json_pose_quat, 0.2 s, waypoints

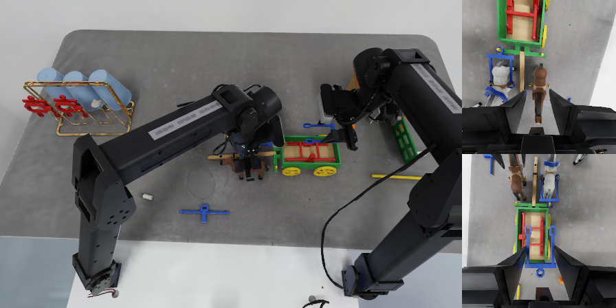R 352 -233 127, -1 35 -94, 100 3 0, 51. L 283 -41 99, 1 -16 -99, -99 -12 1, 44. Camera 3 -16 717, 43 3 -90, 3 -100 -2
{"right": {"position": [0.352, -0.233, 0.127], "rotation": [0.130, -0.685, -0.707, -0.124], "gripper": 0.051}, "left": {"position": [0.283, -0.041, 0.099], "rotation": [0.056, 0.745, -0.662, 0.059], "gripper": 0.044}}

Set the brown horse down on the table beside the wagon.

{"right": {"gripper": 0.041}, "left": {"position": [0.281, -0.049, 0.098], "rotation": [0.065, 0.727, -0.680, 0.074], "gripper": 0.043}}
